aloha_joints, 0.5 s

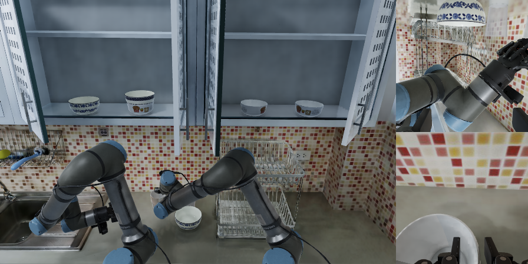R joints -32 -127 -95 -16 62 45, 627 193 102, 67 12 -73, 10 -99 -7, 30. L joints -25 -108 -122 -136 44 2, 376 340 192, 37 -93 5, 93 37 -4, 88. Camera -774 10 1057, 93 -1 -37, -1 -100 0
[-0.433, -1.890, -2.125, -2.379, 0.770, 0.032, 1.00, -0.561, -2.211, -1.656, -0.287, 1.077, 0.777, 0.35]

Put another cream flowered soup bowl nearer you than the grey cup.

[-0.433, -1.890, -2.125, -2.379, 0.770, 0.032, 1.00, -0.553, -2.159, -1.659, -0.340, 1.073, 0.785, 0.35]
